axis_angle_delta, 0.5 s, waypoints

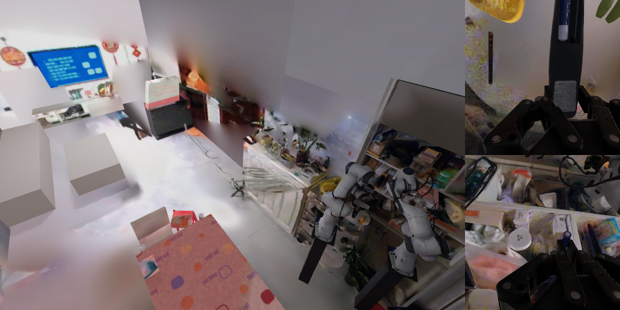R 279 -104 485, 47 -18 -86, 31 95 -3, 9. L 367 65 12, 1 3 -100, 18 98 3, 42. Camera -1488 495 1805, 70 38 -61, 48 -88 0

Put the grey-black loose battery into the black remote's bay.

right position: -2.4 -0.4 -7.1; rotation: 0.97 -0.15 -0.17 1.3; gripper: 0.0
left position: -0.2 0.0 -0.6; rotation: 0.17 0.98 0.14 0.4; gripper: 0.1
